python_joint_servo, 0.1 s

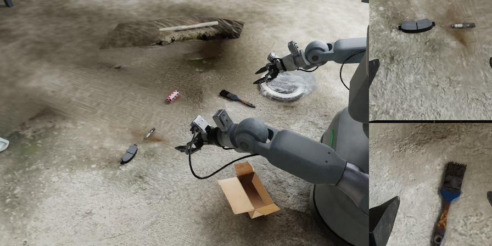R joints -93 63 36 103 24 -22 -8, 403 -335 178, 76 10 -64, 13 -99 -1, 85. L joints 70 -75 -25 -100 -14 36 0, 544 215 228, 81 -11 -58, -13 -99 0, 101. Camera 261 808 993, 29 -63 -72, -91 -42 0
right.servo_j([-1.628, 1.100, 0.627, 1.804, 0.413, -0.383, -0.135])
right.gripper.move(0.085)
left.servo_j([1.226, -1.310, -0.432, -1.751, -0.240, 0.627, 0.002])
left.gripper.move(0.101)

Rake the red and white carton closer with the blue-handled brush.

right.servo_j([-1.553, 1.266, 0.557, 1.689, 0.367, -0.396, 0.049])
right.gripper.move(0.044)
